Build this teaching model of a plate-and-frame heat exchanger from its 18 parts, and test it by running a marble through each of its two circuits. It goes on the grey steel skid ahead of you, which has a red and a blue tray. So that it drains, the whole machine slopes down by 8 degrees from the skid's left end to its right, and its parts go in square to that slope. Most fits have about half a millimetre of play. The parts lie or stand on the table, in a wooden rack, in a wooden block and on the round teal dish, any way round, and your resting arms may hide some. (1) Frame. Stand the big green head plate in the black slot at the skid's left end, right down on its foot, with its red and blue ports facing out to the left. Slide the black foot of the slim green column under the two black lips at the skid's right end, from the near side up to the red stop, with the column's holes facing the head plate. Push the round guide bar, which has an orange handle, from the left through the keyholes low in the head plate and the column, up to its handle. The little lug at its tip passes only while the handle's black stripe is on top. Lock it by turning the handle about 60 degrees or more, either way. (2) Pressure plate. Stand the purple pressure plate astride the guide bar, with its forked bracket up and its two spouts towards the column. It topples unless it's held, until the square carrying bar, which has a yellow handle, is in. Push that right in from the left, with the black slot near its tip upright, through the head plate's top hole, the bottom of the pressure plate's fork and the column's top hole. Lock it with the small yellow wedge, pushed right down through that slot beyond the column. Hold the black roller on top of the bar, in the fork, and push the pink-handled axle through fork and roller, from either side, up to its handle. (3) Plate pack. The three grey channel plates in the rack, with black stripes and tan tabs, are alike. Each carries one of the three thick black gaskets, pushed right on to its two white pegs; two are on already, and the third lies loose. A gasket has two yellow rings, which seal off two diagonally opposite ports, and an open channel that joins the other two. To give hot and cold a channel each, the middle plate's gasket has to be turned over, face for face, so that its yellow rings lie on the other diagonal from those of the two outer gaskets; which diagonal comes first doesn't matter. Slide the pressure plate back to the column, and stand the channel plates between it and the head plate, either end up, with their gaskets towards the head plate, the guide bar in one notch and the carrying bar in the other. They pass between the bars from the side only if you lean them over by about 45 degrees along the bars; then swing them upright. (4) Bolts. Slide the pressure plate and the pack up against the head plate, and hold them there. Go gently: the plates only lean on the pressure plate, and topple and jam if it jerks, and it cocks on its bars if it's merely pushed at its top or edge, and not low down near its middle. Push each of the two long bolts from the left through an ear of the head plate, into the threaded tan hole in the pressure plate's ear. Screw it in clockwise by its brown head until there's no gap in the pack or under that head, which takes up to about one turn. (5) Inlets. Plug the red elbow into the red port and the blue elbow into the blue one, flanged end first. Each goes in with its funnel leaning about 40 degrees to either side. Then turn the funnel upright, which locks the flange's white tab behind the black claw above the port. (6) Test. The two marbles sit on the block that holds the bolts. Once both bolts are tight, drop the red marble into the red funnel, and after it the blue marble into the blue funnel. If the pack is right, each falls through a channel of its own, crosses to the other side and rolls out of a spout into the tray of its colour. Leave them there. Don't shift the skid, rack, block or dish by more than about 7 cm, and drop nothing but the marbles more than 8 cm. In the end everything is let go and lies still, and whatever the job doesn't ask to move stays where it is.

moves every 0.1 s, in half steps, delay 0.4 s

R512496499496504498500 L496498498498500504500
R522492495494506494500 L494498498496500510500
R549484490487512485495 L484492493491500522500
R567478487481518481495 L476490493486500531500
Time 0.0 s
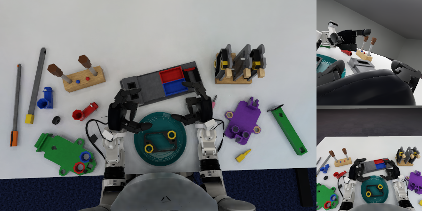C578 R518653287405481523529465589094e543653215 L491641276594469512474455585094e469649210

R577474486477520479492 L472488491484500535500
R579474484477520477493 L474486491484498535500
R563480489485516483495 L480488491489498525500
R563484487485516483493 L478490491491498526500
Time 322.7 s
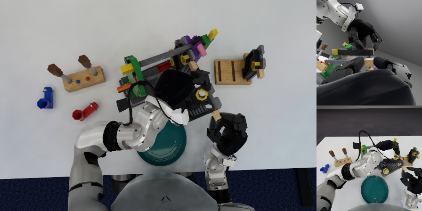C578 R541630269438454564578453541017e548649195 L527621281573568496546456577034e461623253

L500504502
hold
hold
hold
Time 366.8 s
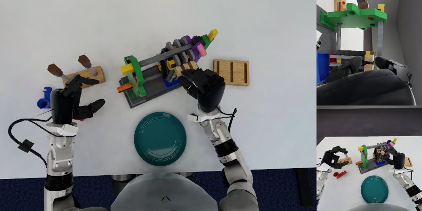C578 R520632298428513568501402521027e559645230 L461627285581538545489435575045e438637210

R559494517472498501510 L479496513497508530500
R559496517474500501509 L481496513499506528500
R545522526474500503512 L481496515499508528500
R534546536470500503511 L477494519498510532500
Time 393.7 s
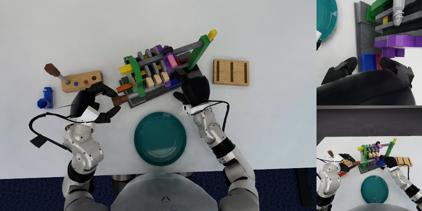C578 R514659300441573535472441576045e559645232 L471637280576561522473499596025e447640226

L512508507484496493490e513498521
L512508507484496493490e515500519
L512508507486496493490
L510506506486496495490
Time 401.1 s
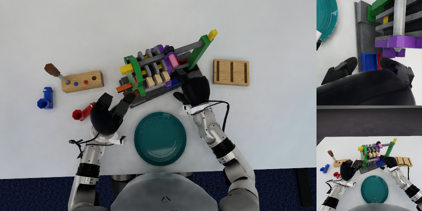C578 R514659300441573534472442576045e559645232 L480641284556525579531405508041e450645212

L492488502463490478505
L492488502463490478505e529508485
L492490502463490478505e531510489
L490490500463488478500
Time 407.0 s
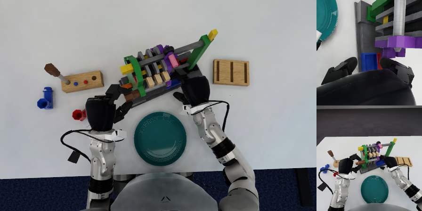C578 R514659300441573534472442576045e559645232 L479639284559554561495428569025e460648207

L502504496537508518490
L502506496537508518490
L500504496537508518490
L500504498537508518490
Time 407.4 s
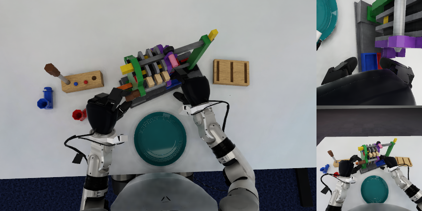C578 R514659300441573534472442576045e559645232 L479639284556544570506413549025e457647207

L500506498537508520490
L500506498537506520490
L498506498537506520490
L498506498537506518490
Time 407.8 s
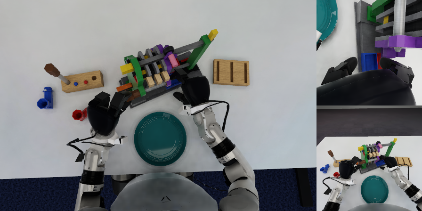C578 R514659300441573534472442576045e559645232 L479639284555531578520405524025e453646210

L500500500500500500490
L500500500500500500490
hold
hold
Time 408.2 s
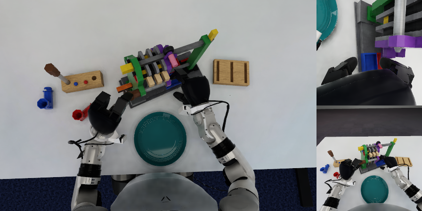C578 R514659300441573534472442576045e559645232 L479639285555517582531405499025e452645213

hold
L498500500500500500529
L498500500500500500529
L498500500500500500521
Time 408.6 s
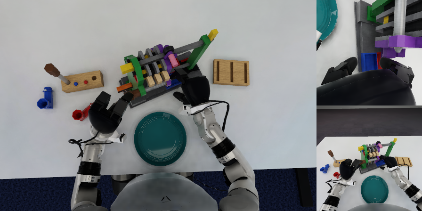C578 R514659300441573534472442576045e559645232 L479638285554517582531405499025e451645214

L494502502498498500514
L494502502498498500510
L494502500500498500508
L494500500500498498507
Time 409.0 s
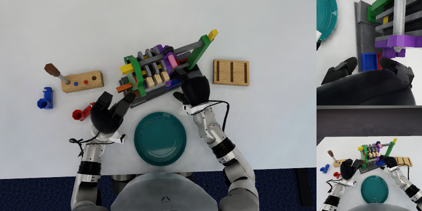C578 R514659300441573534472442576045e559645232 L480639284557517581532405498035e451645214

L496500500500498498506
L496500500500498500505
L498500500500498500505
L500500500500500500505
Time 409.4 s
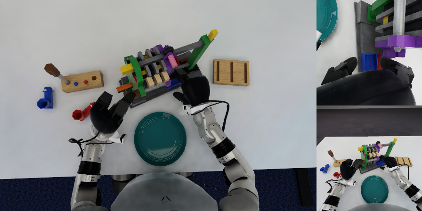C578 R514659300441573534472442576045e559645232 L480639284556518581532405498042e451645214

L500500500500500500505
L502500500500500500505
L502500500500500500505
L496498494500500500505
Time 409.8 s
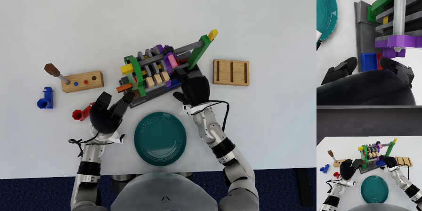C578 R514659300441573534472442576045e559645232 L479639284556518581532405499042e451645214

L491498488500500500505
L481492475500500502505
L474486467500500504505
L469476474494498510505
L471470489489494515505
L470466505481490523505
L467466516477488527505
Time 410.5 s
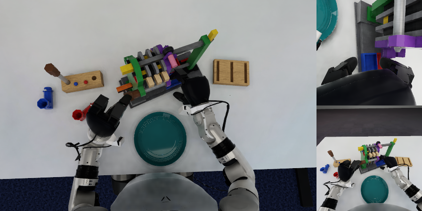C578 R514659300441573534472442576045e559645232 L477639281554519582533406500042e450644211

L461464522475486529505
L457466522475484529505
L453468522472484531505
L449470524473484529505
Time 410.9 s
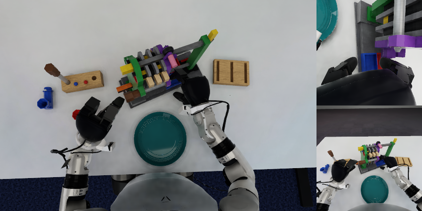C578 R514659300441573534472442576045e559645232 L471634280547536581546412513042e444641207

L443474523473484529505
L441476523473482529505
L437480525471482529505
L433484527469482527505
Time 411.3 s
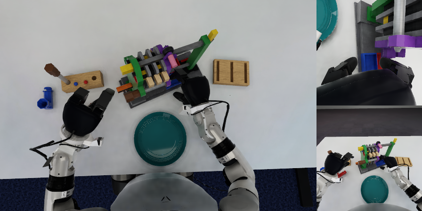C578 R514659300441573534472442576045e559645232 L464630284533555576559425529042e438636209

L431488527469482527505
L433492527469482527505
L435498527469482527505
L435504527467482526505
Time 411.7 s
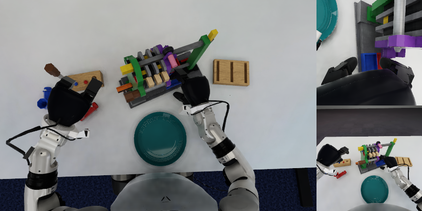C578 R514659300441573534472442576045e559645232 L455626288514573567569444546042e431628213

L435508527467484528505
L437510527467484528505
L441514525467484526505
L445514521469484525505
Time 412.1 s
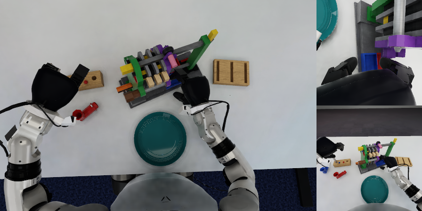C578 R514659300441573534472442576045e559645232 L445625293495585553572467561042e427619220

L453514516475486521505
L461512512479488517505
L469510513483490513505
L473504513487492511505
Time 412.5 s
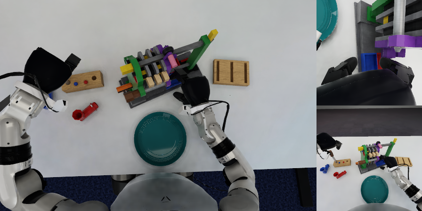C578 R514659300441573534472442576045e559645232 L436626298477591535571491570042e428612228

L475502511489492511505
L478500509492492510505
L478500509492494510505
L480500509492494510505
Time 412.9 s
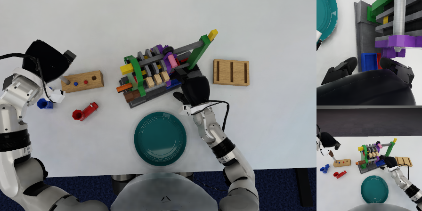C578 R514659300441573534472442576045e559645232 L431628301465591521567508574042e430609235

L482498507494494508505
L488498503496496504505
L492494502500496502505
L494492504502498500505
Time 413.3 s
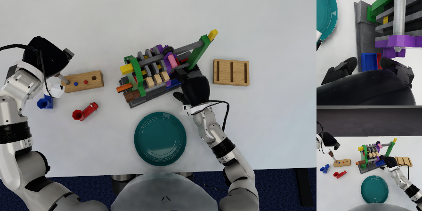C578 R514659300441573534472442576045e559645232 L429629302460590515564516575042e431608238

L496488504504498500505
L496490504504498498505
L498490502502500498505
L498492502502500500505
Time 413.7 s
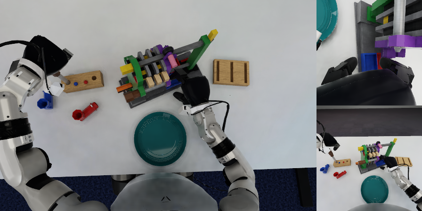C578 R514659300441573534472442576045e559645232 L427630302458590511563520575042e432607239

L498494502502500500505
L498496502502498500505
L498498500500498500505
L498498500500498500505
